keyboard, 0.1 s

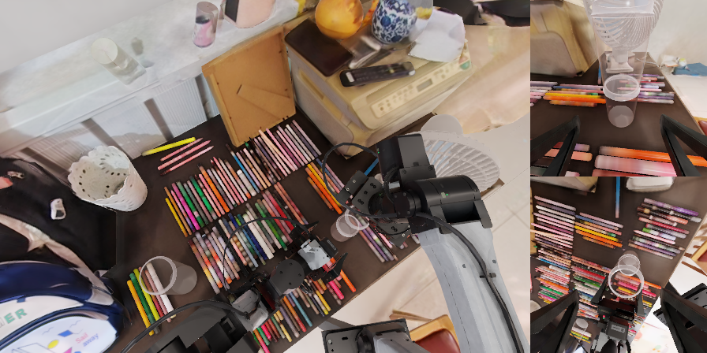R 206 581 162, -5 97 22, 77 18 -62, 98. L 156 721 124, 75 24 61, 63 0 -78, 98. Camera 793, 0 93 38, 100 0 0

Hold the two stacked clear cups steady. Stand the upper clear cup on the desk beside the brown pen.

L> f1 s1
